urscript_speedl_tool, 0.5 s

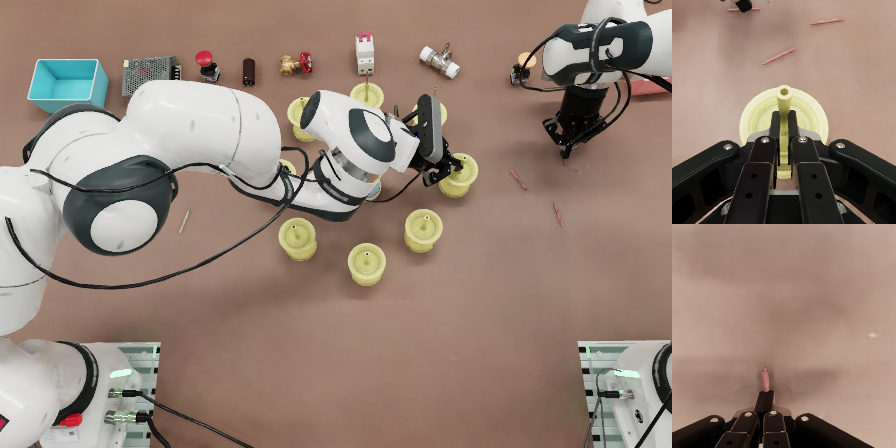R 460 1037 512, 2 91 -42, 100 -1 5, 3. L 203 958 448, 79 62 -1, -1 -1 -100, 8. Camera 1051, -4 95 32, 100 4 0

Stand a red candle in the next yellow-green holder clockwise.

speedl(in_tool([-0.059, -0.061, -0.088, 0.28, 0.33, -0.46]), a=5) # right
rq_move(254) # right
speedl(in_tool([-0.004, 0.000, 0.004, 0.00, 0.00, 0.00]), a=5) # left
rq_move(255) # left
